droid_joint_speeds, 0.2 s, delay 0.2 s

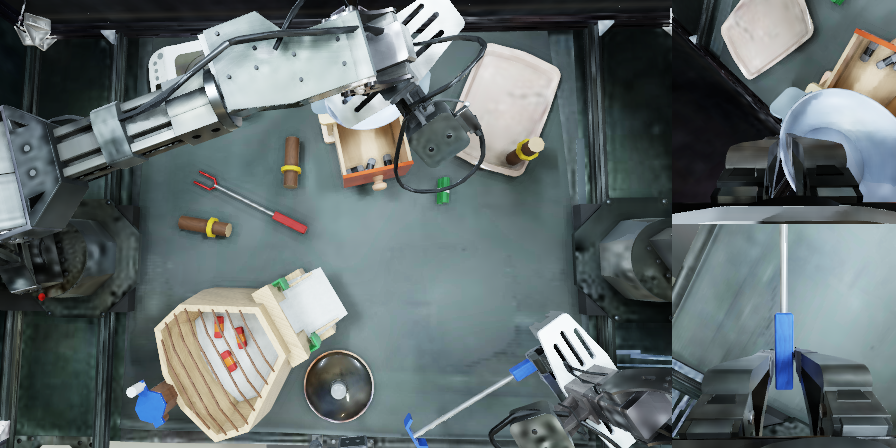R joints 32 -23 40 -1 61 2, -138 -249 151, -9 16 -98, 85 52 1, 14. L joints 18 27 -33 17 70 68, 240 -62 238, 38 -32 -87, -50 72 -49, 2. Camera -1 5 702, 9 3 -100, 0 -100 -3

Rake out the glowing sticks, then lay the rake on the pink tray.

[0.00, 0.00, 0.00, 0.00, 0.00, 0.00, 1.00, -0.02, -0.02, 0.07, -0.38, 0.03, 0.08, 1.00]
